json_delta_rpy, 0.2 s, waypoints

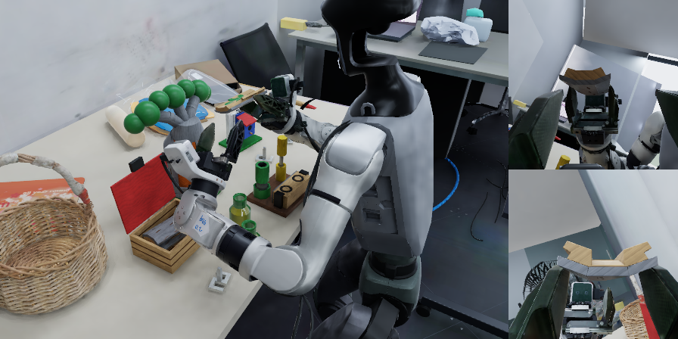R 245 19 267, 44 68 59, 89 -23 -39, 49. L 240 115 256, 11 -78 61, -90 18 40, 70. Camera -125 688 609, 39 -74 -55, -88 -47 1

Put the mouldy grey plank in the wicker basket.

{"right": {"position": {"x": -16.4, "y": 7.8, "z": 14.5}, "rotation": {"roll": 6.1, "pitch": -0.9, "yaw": 1.8}, "grip": 0.07}, "left": {"position": {"x": -3.5, "y": -1.8, "z": 0.2}, "rotation": {"roll": 0.2, "pitch": 0.0, "yaw": -0.5}, "grip": 0.87}}
